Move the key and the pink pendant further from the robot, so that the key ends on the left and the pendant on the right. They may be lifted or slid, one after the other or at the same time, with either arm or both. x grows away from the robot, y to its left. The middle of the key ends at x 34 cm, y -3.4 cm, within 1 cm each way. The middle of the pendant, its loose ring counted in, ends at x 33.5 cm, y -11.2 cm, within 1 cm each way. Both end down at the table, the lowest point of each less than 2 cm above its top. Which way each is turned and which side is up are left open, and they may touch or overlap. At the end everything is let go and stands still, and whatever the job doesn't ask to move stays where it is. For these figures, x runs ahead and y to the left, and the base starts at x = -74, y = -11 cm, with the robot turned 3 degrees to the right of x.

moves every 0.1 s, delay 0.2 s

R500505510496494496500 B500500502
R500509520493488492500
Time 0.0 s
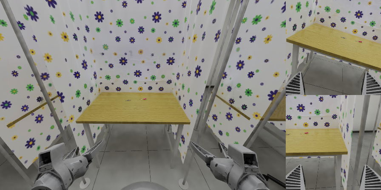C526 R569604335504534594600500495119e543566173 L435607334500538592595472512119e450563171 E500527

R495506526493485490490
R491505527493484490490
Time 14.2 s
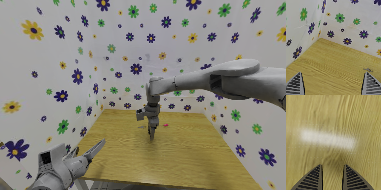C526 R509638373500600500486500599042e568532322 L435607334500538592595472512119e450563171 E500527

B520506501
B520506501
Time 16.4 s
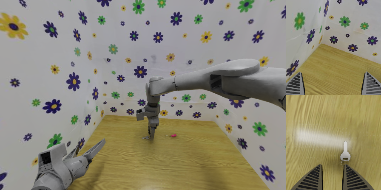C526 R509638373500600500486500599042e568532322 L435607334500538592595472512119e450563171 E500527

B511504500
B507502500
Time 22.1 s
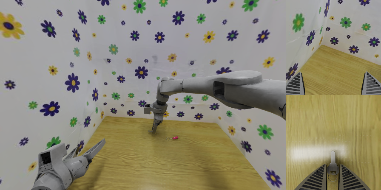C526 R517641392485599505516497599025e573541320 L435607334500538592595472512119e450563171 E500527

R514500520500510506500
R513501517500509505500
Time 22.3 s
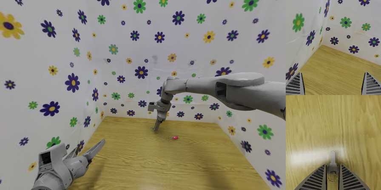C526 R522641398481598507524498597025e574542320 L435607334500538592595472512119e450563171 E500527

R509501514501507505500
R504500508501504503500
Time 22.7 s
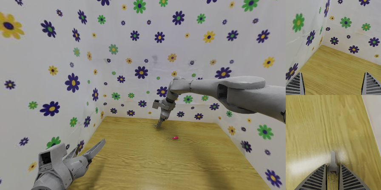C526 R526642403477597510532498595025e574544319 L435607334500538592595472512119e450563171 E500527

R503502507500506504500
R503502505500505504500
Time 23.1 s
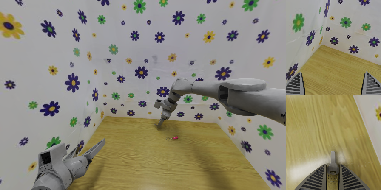C526 R527643405474596512539499592025e575546318 L435607334500538592595472512119e450563171 E500527

R500500504500504503500
R500502502
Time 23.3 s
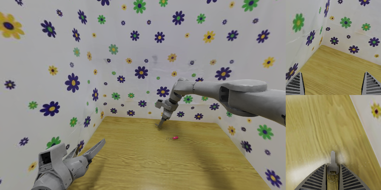C526 R528643406473595513541499591025e575547318 L435607334500538592595472512119e450563171 E500527

R499503500
R498502500
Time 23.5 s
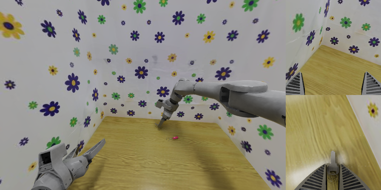C526 R529644406473595513543500590025e575547318 L435607334500538592595472512119e450563171 E500527

R497499500
R496498500
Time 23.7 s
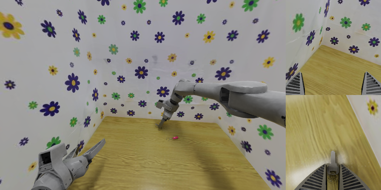C526 R529645406473595513543500590025e575547318 L435607334500538592595472512119e450563171 E500527

R496498500
R497498500
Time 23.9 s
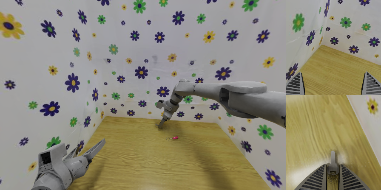C526 R529645406473595513543500590025e575548318 L435607334500538592595472512119e450563171 E500527

R497498500
R498499500
hold
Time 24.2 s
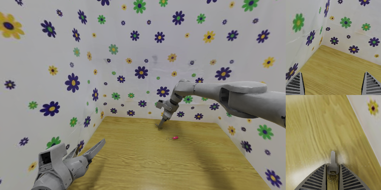C526 R528645406472595513543500590025e575547318 L435607334500538592595472512119e450563171 E500527

hold
hold
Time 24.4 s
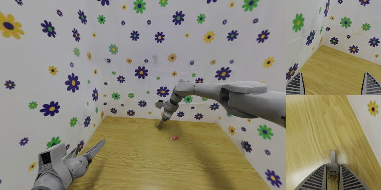C526 R528644406472595513543500590025e575548318 L435607334500538592595472512119e450563171 E500527

R500501500500500500490
R499503500
R499503500500499500517
R499501500500499500517
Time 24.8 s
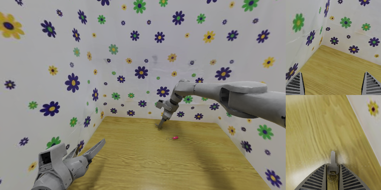C526 R528645406472595513543500590024e575548318 L435607334500538592595472512119e450563171 E500527

R501501500500500500512
hold
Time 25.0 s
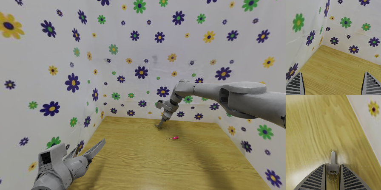C526 R527645406471595513543500591038e575548318 L435607334500538592595472512119e450563171 E500527

hold
hold
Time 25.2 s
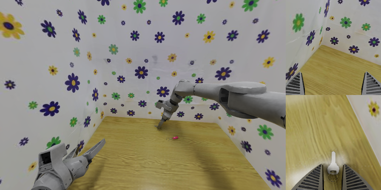C526 R528645406471595513543500590039e575548318 L435607334500538592595472512119e450563171 E500527

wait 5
R502492499500495497500
R503483497500490495500
R512474489500483493500
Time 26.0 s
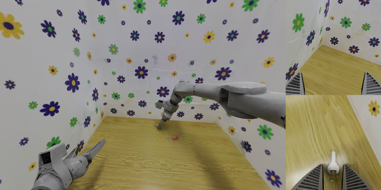C526 R529644405473596511539500592039e575547318 L435607334500538592595472512119e450563171 E500527

R523471480500477491500
R531478475501477491500
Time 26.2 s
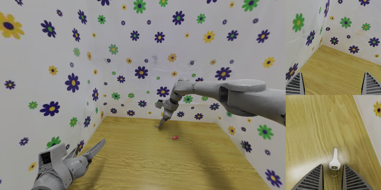C526 R530641402476597508529499596039e577544318 L435607334500538592595472512119e450563171 E500527

R533486473501479492500
R536495470500480492500
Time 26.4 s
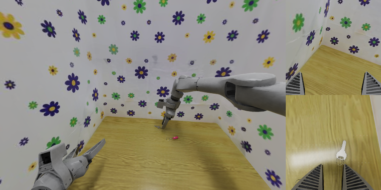C526 R538637395484599504508497600039e585538317 L435607334500538592595472512119e450563171 E500527

R536499470500480491500
R530502474500482492500
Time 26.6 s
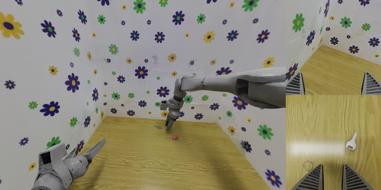C526 R544637390488599502497497600039e590535315 L435607334500538592595472512119e450563171 E500527

R524503479500483494500
R517503486499487495500
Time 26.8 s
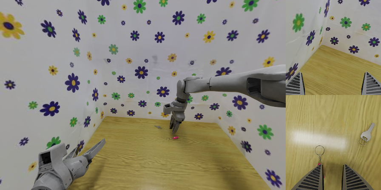C526 R550639384494600501483498599039e595533312 L435607334500538592595472512119e450563171 E500527

R511502491499491496500
R504500497500495498500e501490500
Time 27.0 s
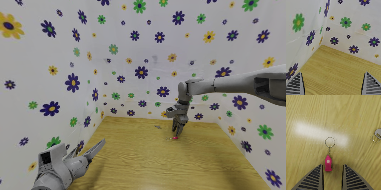C526 R555640381498600500472500596039e598532311 L435607334500538592595472512119e450563171 E500527

R501498499e500490501
R498494503
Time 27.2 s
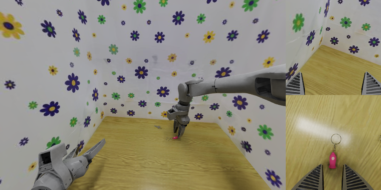C526 R556641379500600499470501595039e598531311 L435607334500538592595472512119e450563171 E500527

R499496502
hold
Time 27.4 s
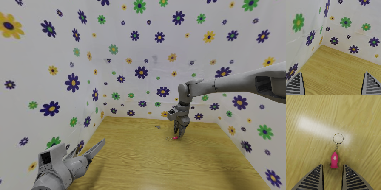C526 R556640380500600500469500595039e598530311 L435607334500538592595472512119e450563171 E500527

hold
hold
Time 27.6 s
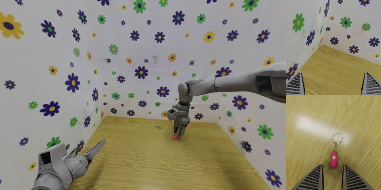C526 R556640380500600500469500595039e598530311 L435607334500538592595472512119e450563171 E500527

hold
hold
